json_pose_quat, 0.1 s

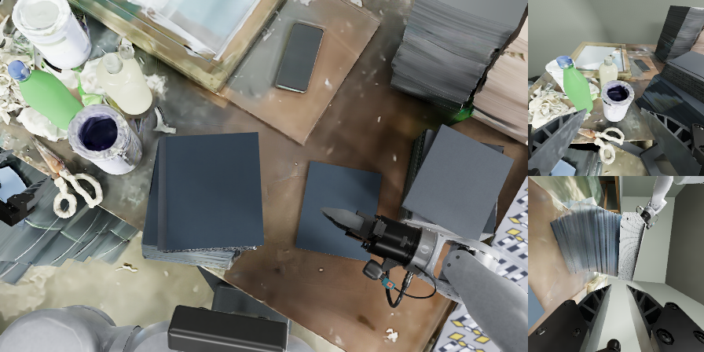R 260 -111 200, 27 96 -5, -4 7 100, 20. L 245 395 242, 74 -33 -59, -38 -92 3, 83. Camera 109 -26 1010, 24 4 -97, 16 -99 0
{"right": {"position": [0.260, -0.111, 0.200], "rotation": [0.112, 0.081, 0.721, 0.679], "gripper": 0.020}, "left": {"position": [0.245, 0.395, 0.242], "rotation": [0.103, 0.877, -0.167, 0.439], "gripper": 0.083}}

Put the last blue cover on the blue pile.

{"right": {"position": [0.225, -0.053, 0.226], "rotation": [0.077, 0.068, 0.708, 0.699], "gripper": 0.022}}
